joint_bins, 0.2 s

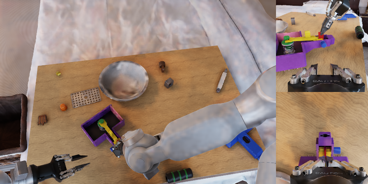R joints -139 -71 88 124 -46 5 -53, 368 67 163, 40 30 -87, -62 79 -1, 3. L joints 132 -6 -53 -114 -46 -20 26, 306 190 140, 38 -81 -45, -91 -42 0, 29. Camera 86 -6 977, 53 0 -85, 0 -100 0

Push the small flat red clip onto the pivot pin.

126 128 126 127 126 127 129 0 128 128 128 128 128 128 128 74
